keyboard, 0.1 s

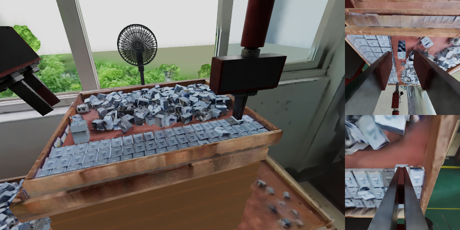R 167 215 379, -1 100 0, 97 1 25, 0. L -262 139 307, 40 91 10, -27 1 96, 33. Base. Head -14 30. Camera 223, -1 49 87, 100 2 0

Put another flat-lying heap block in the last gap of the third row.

R> d1 s4 L> x1
